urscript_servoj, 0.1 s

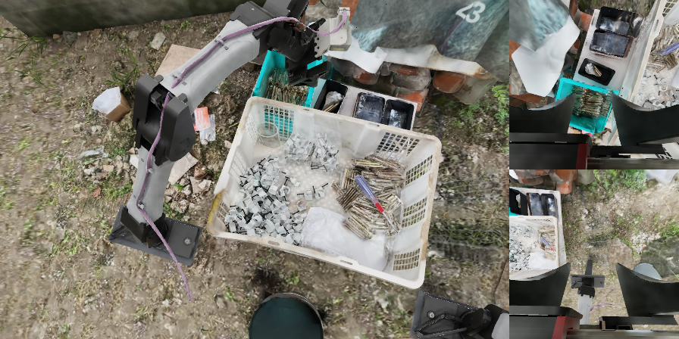R joints -11 85 111 -87 -6 -9, 276 -411 635, 49 1 -87, 0 -100 -1, 87. L joints -24 134 120 -48 31 42, 465 87 416, 16 -63 -76, -97 -26 1, 68. Camera 53 6 1196, 18 19 -97, 27 -95 -13
servoj([-0.1950, 1.4849, 1.9295, -1.5163, -0.1041, -0.1570]) # right
rq_move(0) # right
servoj([-0.4265, 2.3332, 2.0887, -0.8371, 0.5351, 0.7405]) # left
rq_move(56) # left

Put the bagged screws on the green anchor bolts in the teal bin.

servoj([-0.4482, 2.4892, 2.2389, -0.8272, 0.6201, 0.8324]) # left
rq_move(54) # left
